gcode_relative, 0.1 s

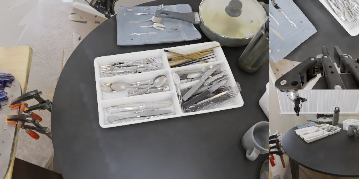R 460 343 202, 1 0 -100, -64 -77 -1, 17. Camera 517 -243 766, 1 45 -89, 100 -6 -2

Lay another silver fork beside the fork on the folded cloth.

M2
